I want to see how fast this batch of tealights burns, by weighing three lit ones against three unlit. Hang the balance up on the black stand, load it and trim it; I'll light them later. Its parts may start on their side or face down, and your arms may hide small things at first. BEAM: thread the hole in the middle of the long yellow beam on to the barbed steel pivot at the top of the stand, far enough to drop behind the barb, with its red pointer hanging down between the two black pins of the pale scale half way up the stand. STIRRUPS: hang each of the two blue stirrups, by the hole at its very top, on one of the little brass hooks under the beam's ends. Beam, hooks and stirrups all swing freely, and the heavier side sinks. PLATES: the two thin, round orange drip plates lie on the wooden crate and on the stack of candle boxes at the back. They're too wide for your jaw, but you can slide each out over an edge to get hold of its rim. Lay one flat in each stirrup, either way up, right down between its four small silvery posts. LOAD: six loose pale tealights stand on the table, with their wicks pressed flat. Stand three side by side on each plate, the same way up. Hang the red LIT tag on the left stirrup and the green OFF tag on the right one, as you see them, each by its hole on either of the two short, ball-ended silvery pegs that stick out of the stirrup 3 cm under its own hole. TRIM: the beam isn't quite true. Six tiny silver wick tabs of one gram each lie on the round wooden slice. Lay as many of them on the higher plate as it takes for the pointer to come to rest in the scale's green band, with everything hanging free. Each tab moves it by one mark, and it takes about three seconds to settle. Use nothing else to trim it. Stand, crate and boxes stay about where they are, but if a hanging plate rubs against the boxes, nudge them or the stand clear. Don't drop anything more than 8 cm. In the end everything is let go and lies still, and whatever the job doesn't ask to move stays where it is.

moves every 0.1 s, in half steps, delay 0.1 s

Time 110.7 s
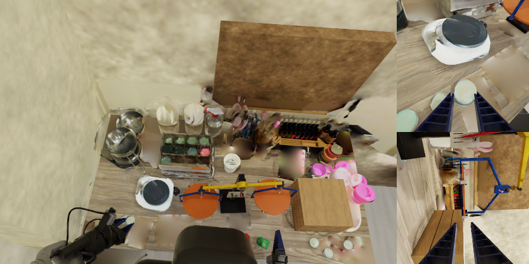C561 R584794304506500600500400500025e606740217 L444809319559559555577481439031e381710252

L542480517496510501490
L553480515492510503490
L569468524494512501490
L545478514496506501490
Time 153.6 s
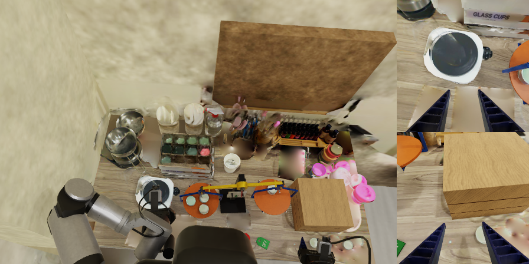C561 R620805298511556582599499487059e625700222 L471796326496582557600500507045e418710309

R529532489500510500500
R530534485498512500500
R523526490498510502500
R519522493498506502500
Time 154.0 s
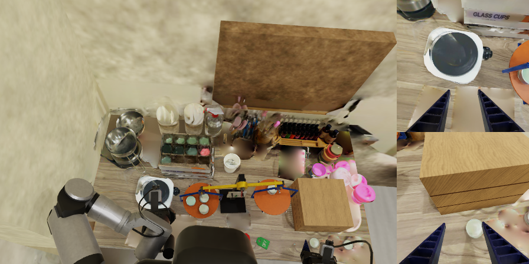C561 R625811295517557581598500480059e624705219 L471796326496582557600500507045e418710309

R513514496
R510510496500504500500
R508510497
R508510497500504500500
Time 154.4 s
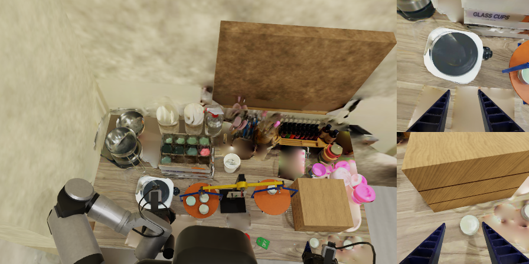C561 R627814294519557580597500478059e623707219 L471796326496582557600500507045e418710309

R508510497
R508510497
R508510497500502500500
R508508499500504500500
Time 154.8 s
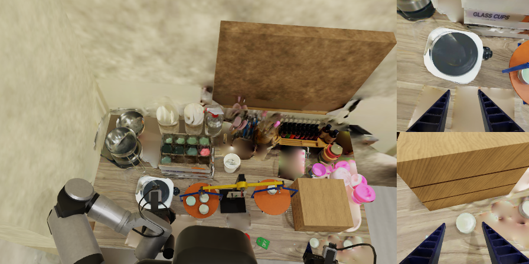C561 R629816294520557580597500476059e623709218 L471796326496582557600500507045e418710309

R504504499
hold
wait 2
R501514506
R504526511
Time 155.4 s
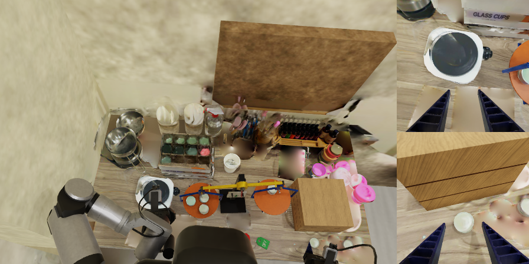C561 R630817294521557579597500475059e622711218 L471796326496582557600500507045e418710309

R502518510
R503514508
R501516508
R501516508
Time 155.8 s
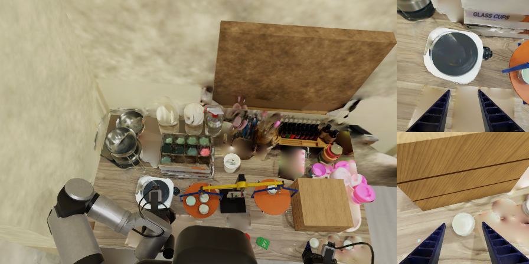C561 R630821296521557579597500475059e621715218 L471796326496582557600500507045e418710309

R501512508
R501508504
R501508504
R501512504
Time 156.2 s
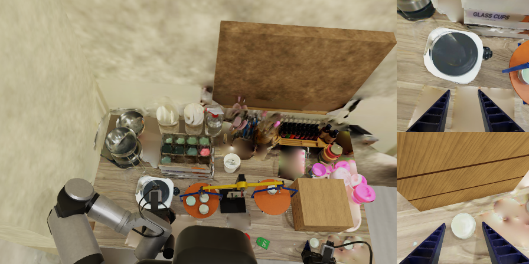C561 R630823297521557579597500475059e620717218 L471796326496582557600500507045e418710309

R500512502
R500510502
R500506502498500500464
R500502502500500500464
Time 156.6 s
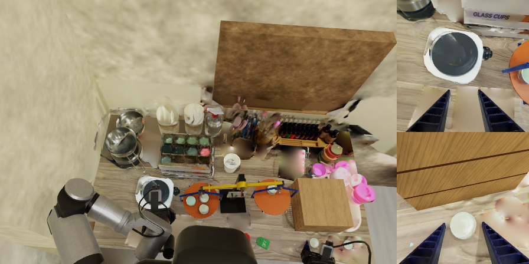C561 R631825297521557579597500475047e620719218 L471796326496582557600500507045e418710309

R498498500500500500477
R500498500500500500492
R498498500500500500492
R500498500500500500492
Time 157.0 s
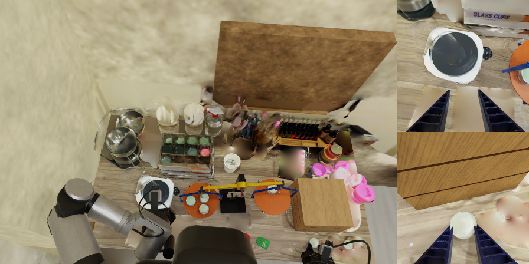C561 R630825297521558579597500475032e620718218 L471796326496582557600500507045e418710309

hold
R500478502
R498456502
R480428499502488502490
R460412493501478506490
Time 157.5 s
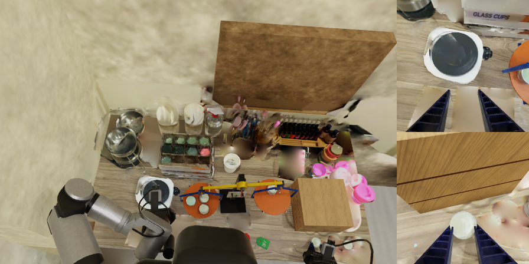C561 R629817297518557580597500478032e622710220 L471796326496582557600500507046e418710309

R450408492501472508490
R443406500503468508490
R437412513503466506490
R434416528503466506490
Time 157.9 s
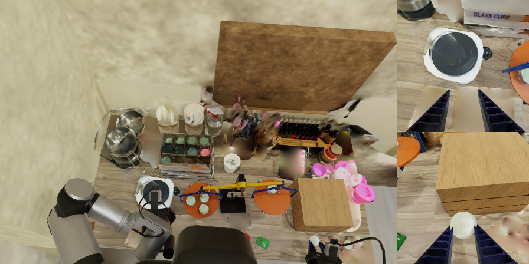C561 R619798297498557582600505499032e626691227 L471796326496582557600500507046e418710309

R442436541503472508490
R451456545503478506490
R456464548505480505490
R455472555504482501490
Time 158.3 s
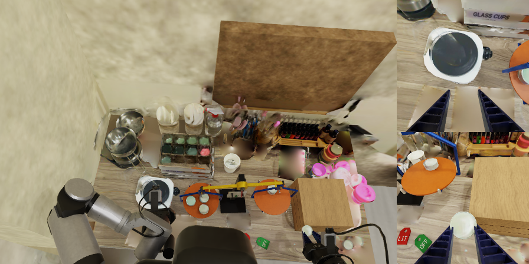C561 R608787306481554582598509517032e626681237 L471796326496582557600500507046e418710309

R457480558504484497490
R454480561504482497490
R453492559501482492490
R453504559498482486490
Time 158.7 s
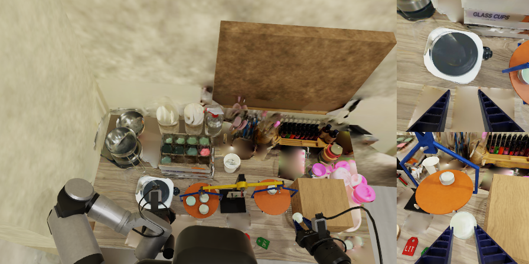C561 R600786317474555579596504529032e627682238 L471796326496582557600500507045e418710309

R461504543499486492490
R471502542499492496490
R476508539499494496490
R482502534
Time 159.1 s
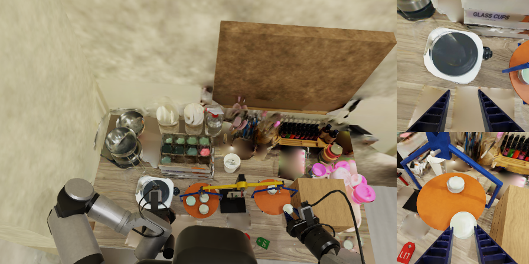C561 R594787326471558576593500536032e627689235 L471796326496582557600500507045e418710309

R488504526
R492508522
R492506522
R493504517
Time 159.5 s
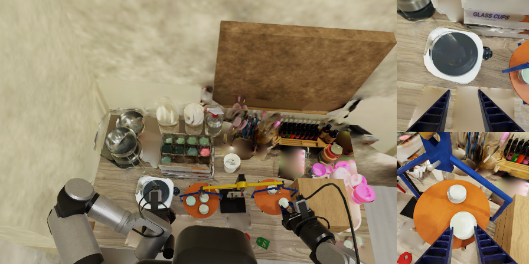C561 R592789330470557576593500536032e628694236 L471796326496582557600500507045e418710309

R493504516
R495502509
R497504507
R499508506
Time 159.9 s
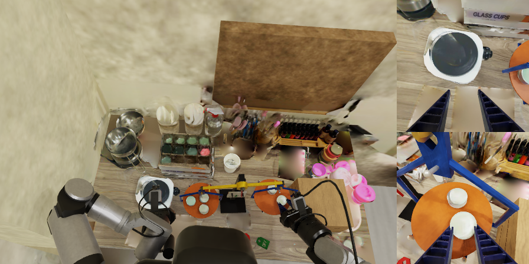C561 R591789332470557576593500537032e628696238 L471796326496582557600500507046e418710309

R497510507
R499508506
R499504504500500500515
R500502502500500500515
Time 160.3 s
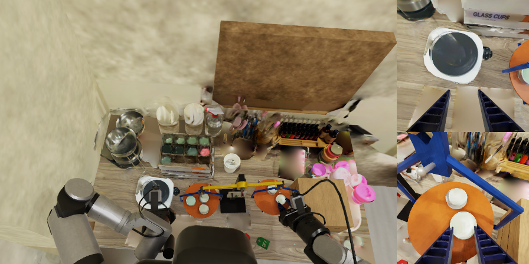C561 R591791334470557576593500537035e628698239 L471796326496582557600500507046e418710309

R500500500500500500511
hold
hold
hold
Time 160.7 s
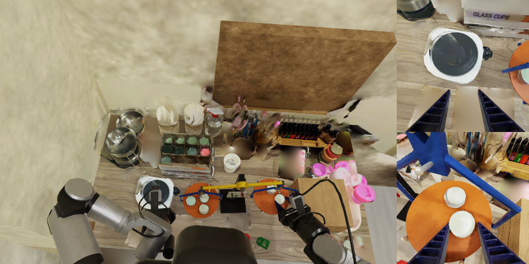C561 R591791334470557576593500537045e628697238 L471796326496582557600500507046e418710309

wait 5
R507492481
R514482463
R519480446498502500500
R522480439500504500500
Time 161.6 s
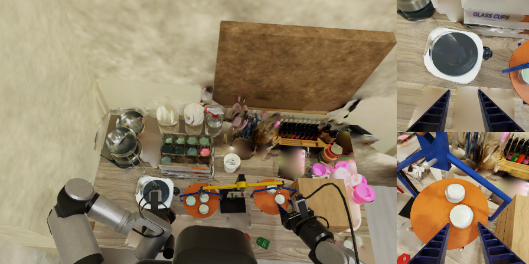C561 R593788327471557576593500536045e627694234 L471796326496582557600500507046e418710309

R527494436500514502500
R531506434501524504500
R523510443501520504500
R528508449501522504500
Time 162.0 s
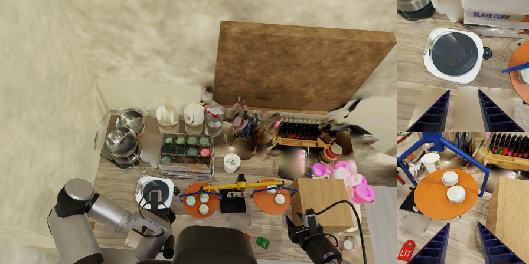C561 R599788315479556580597501524045e626687228 L471796326496582557600500507046e418710309

R540504448501526504500
R538506449498524502500
R546508460500526502509
R557510466500530500509
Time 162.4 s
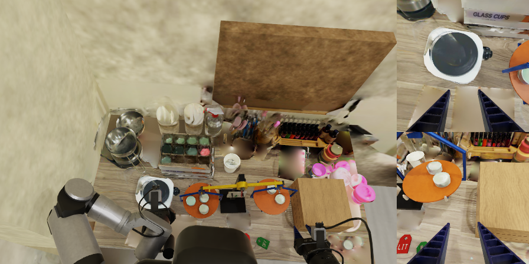C561 R607788306493555583600503506049e625686224 L471796326496582557600500507046e418710309

R550510471500524500505
R551516479500522500506
R564522483500528498505
R561520487500524498500
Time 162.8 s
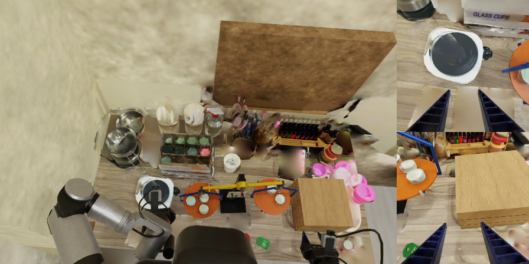C561 R619792301509556583599503487058e624689218 L471796326496582557600500507046e418710309

R555524488500522500500
R562532485500526498500
R560536483500526498500
R558536486502524498500
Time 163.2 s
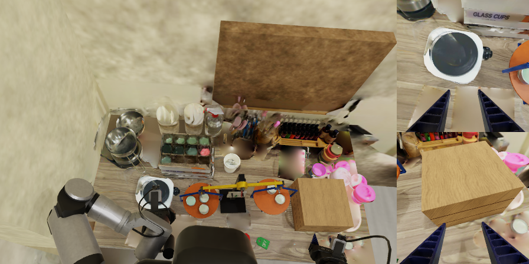C561 R631798298524556580595502470058e623696214 L471796326496582557600500507046e418710309

R560538483502526498500
R560538481502526498500
R560538485504526497500
R563540487504528497500
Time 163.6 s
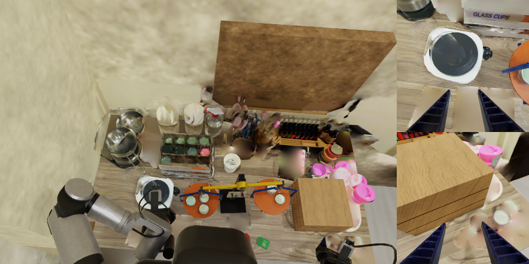C561 R643805295539554575588502453058e620706210 L471796326496582557600500507046e418710309

R555538488502524498500
R550530493501520496500
R546524494501518496500
R540520497502516498500
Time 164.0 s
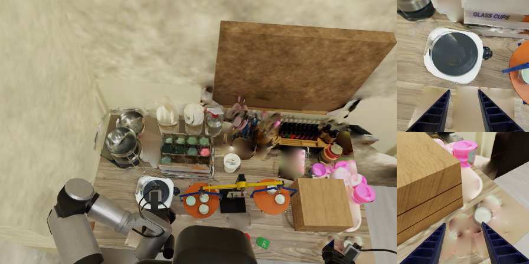C561 R654812293551552568580500440058e618715210 L471796326496582557600500507046e418710309

R532518496502514498500
R526514498502510498500
R514510498
R512508498500506500500
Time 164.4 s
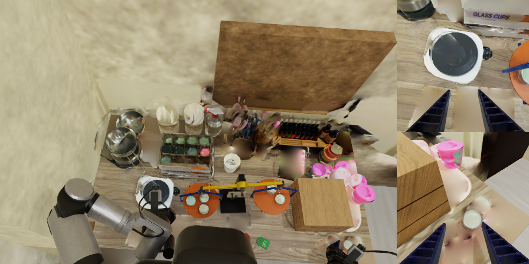C561 R659814292557551565575500434058e616720211 L471796326496582557600500507046e418710309

R510508498500506500500
R512506498
R511506496500504498500
R510508498502506500500
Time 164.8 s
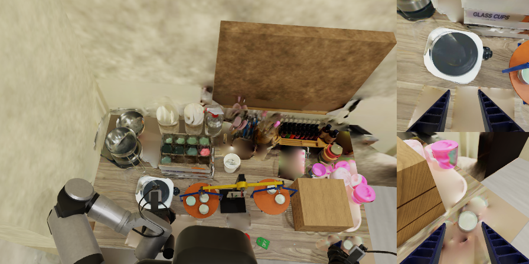C561 R661815292559550563573500432058e616721211 L471796326496582557600500507046e418710309

R510508500
R510506498500504500500
R506502499
hold
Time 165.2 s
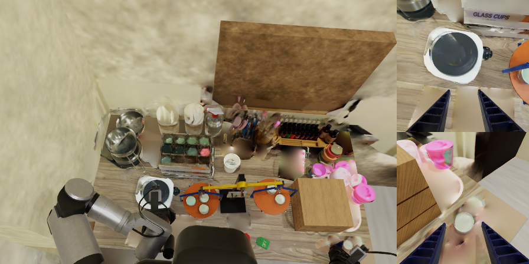C561 R663816292561550562571500430058e616723212 L471796326496582557600500507046e418710309

hold
hold
R505514505
R510524510
R508518509
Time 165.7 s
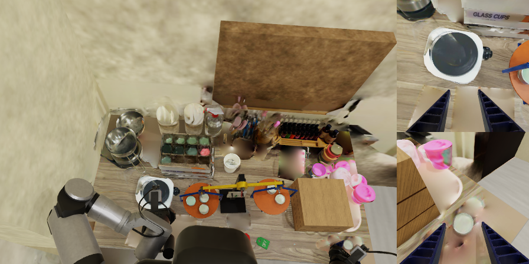C561 R664819293561550562571500430058e615725213 L471796326496582557600500507046e418710309

R507514507
R505518507
R505518507
R505514505
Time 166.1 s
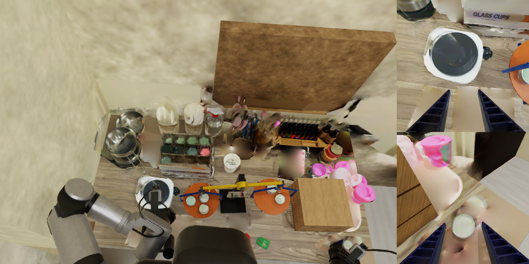C561 R666822294561550562571500430058e614728214 L471796326496582557600500507046e418710309

R503510504
R501510504
R501512504
R501512504
